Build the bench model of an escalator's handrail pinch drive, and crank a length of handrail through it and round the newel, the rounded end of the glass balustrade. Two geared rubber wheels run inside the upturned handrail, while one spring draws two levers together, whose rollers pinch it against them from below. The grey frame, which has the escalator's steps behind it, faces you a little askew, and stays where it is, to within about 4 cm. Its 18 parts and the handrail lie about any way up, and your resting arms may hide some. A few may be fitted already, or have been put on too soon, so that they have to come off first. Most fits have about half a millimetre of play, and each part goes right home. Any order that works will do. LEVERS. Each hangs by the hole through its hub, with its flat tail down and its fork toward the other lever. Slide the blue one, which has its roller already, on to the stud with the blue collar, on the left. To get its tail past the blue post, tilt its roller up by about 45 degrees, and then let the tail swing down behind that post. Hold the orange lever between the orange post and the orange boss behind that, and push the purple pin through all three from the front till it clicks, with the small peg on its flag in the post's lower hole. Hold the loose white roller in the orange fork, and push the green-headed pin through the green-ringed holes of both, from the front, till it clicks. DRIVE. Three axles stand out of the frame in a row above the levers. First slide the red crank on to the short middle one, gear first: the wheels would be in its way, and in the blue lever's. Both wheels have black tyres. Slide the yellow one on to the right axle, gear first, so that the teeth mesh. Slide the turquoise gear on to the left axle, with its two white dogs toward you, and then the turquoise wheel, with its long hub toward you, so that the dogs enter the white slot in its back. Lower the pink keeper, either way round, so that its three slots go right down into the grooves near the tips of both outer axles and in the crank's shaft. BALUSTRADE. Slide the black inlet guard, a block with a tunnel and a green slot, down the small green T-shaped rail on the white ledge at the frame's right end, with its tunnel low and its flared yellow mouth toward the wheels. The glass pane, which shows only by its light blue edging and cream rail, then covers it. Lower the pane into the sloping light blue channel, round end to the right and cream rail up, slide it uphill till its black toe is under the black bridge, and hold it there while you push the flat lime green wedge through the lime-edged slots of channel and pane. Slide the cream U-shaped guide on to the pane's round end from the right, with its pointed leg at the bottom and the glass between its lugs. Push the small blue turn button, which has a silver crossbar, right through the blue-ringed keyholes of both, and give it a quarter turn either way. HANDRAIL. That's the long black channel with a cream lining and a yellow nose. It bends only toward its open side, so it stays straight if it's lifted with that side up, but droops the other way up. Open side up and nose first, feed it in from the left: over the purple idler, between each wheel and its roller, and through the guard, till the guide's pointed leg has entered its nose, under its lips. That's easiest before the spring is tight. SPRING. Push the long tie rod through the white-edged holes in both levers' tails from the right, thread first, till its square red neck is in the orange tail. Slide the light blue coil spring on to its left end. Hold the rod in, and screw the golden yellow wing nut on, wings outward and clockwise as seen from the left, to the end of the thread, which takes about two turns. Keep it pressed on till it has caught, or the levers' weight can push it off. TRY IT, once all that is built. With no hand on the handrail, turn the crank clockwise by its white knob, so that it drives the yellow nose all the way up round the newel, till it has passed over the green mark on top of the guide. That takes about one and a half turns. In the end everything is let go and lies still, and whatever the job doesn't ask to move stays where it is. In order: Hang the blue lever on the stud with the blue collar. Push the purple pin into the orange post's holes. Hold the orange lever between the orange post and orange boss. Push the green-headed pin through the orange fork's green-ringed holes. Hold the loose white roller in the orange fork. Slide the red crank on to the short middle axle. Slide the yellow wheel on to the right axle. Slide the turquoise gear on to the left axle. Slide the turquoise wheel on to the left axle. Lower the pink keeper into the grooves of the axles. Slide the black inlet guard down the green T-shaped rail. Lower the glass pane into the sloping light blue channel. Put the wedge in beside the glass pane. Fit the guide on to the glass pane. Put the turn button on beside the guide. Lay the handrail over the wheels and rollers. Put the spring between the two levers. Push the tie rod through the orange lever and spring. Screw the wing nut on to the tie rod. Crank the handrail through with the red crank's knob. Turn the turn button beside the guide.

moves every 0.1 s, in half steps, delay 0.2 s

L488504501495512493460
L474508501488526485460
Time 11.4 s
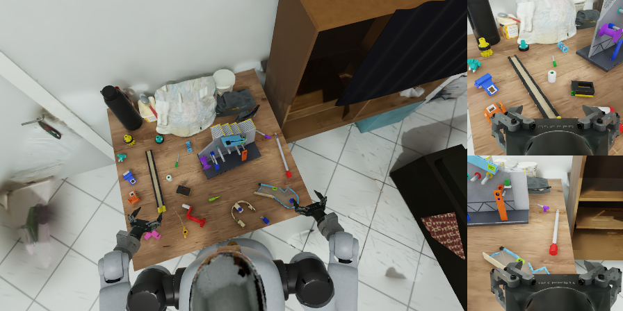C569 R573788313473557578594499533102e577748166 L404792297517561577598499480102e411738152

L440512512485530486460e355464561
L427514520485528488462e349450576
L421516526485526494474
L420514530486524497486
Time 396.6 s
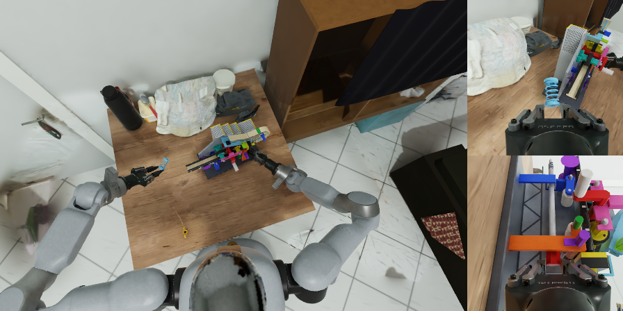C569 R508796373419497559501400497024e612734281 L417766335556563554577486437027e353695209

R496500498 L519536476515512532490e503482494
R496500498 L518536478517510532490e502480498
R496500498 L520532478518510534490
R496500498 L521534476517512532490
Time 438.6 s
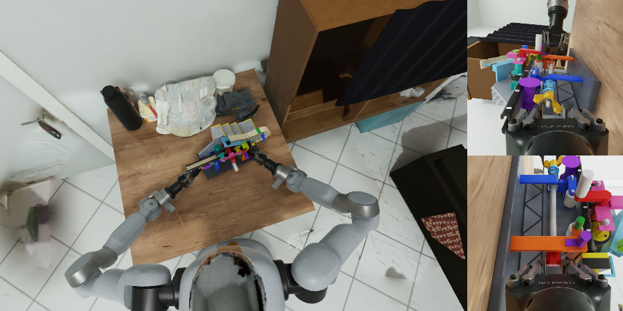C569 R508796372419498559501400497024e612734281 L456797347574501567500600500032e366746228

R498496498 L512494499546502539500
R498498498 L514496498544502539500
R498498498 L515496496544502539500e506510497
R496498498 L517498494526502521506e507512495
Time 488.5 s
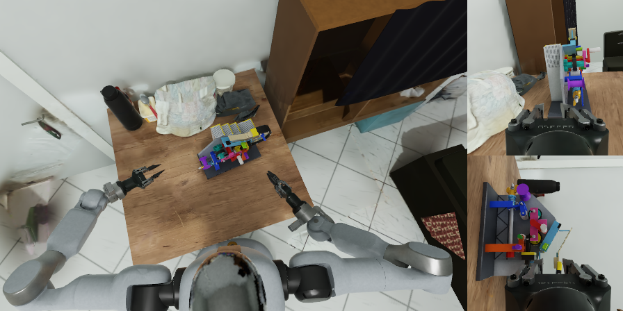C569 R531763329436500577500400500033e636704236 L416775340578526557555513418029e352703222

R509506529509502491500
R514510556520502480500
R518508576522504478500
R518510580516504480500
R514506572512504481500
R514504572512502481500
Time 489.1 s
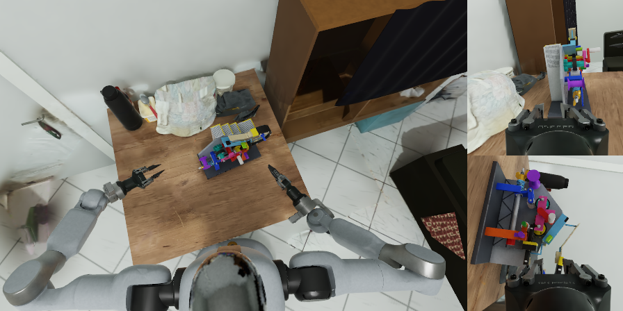C569 R533766339436500577488401490033e635711234 L416775340578526557555513418029e352703222

R512504572510502479500
R515502570508502481500
R507496545507502489500
R504496537505502492500
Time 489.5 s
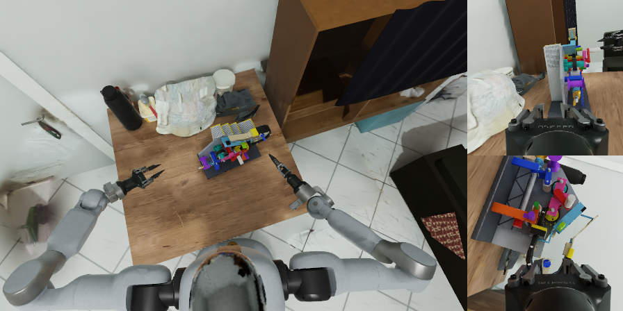C569 R535769354437505578472406483033e633720235 L416775340578526557555513418029e352703222

R498500534503500494500
R498496534503500494500
R501496530
R499496524502502496500
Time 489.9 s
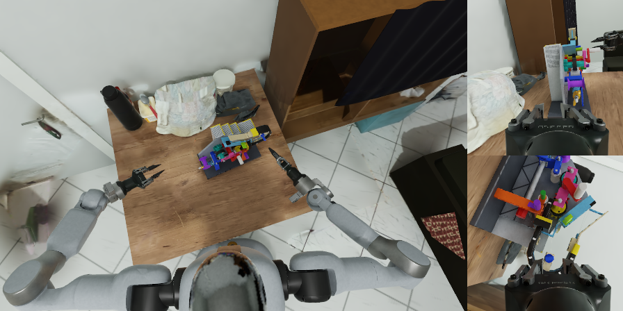C569 R535769360438506578467407481033e632725237 L416775340578526557555513418029e352703222

R500498520
R498498516
R499500514500500498500
R501500514
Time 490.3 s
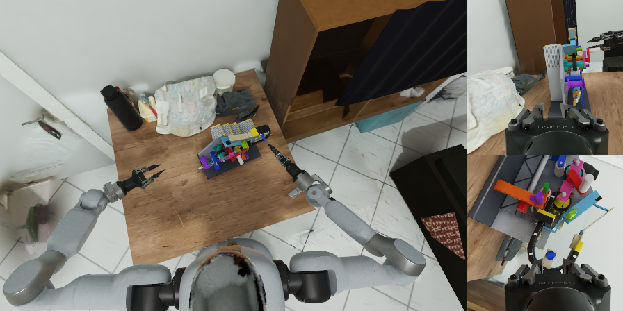C569 R535769364439506579465408480033e631728238 L416775340578526557555513418029e352703222

R501498514500500498500
R499498512
R499498506
hold
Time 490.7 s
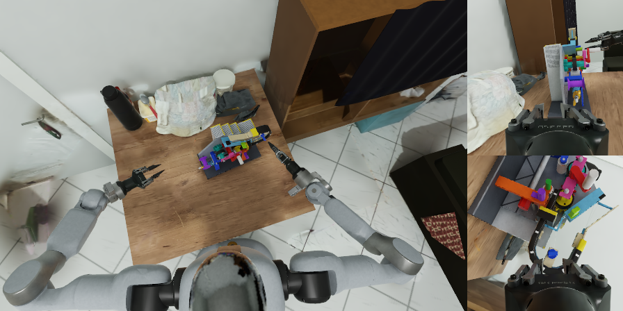C569 R535769366439507579464409480033e630729239 L416775340578526557555513418029e352703222

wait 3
R488500515
R479500526
R477498528
R488498517
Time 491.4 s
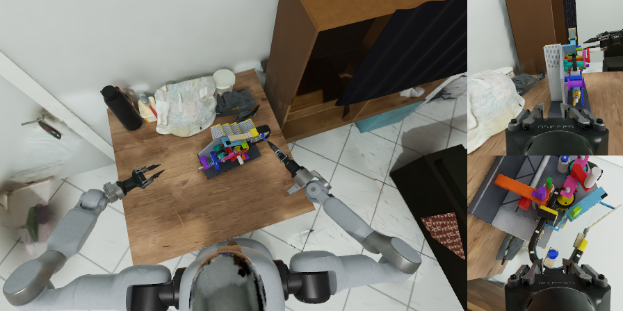C569 R534769368439508579464409480033e629731240 L416775340578526557555513418029e352703222

R490500515
R490502515
R490500515
R493500511
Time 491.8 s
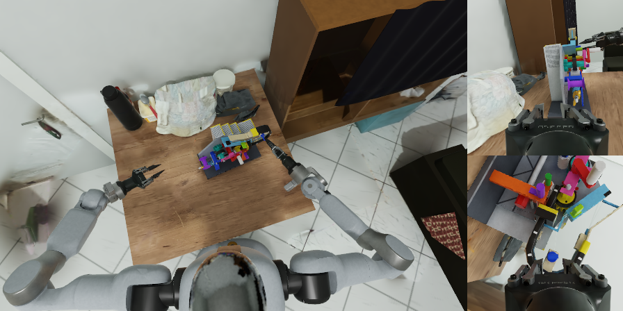C569 R531769372439507579464409480033e627736242 L416775340578526557555513418029e352703222

R493500511
R495500508
R495500508
R493502509
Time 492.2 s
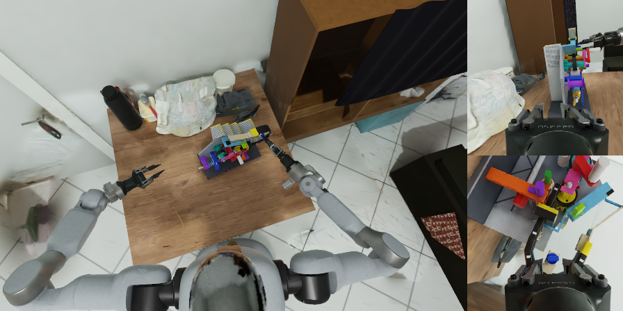C569 R529769374439507579464409480033e625739244 L416775340578526557555513418029e352703222

R493502507
R498500504500502500467
R500500502500502500467
R498498500500500500477
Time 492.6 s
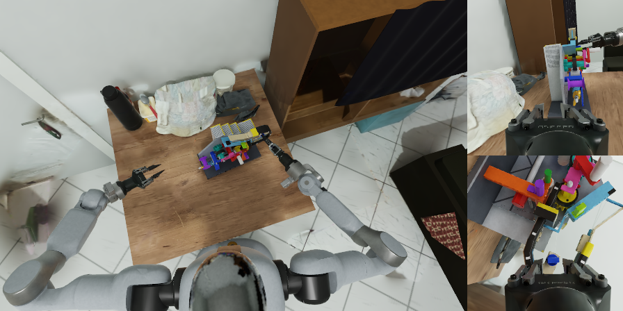C569 R528769376439507579464409480028e625740245 L416775340578526557555513418029e352703222

R498500500500500500482
R498500500500500500482
R500500500500500500482
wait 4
R500500500492500515490
R500500500485498529490
R500500500484498535490
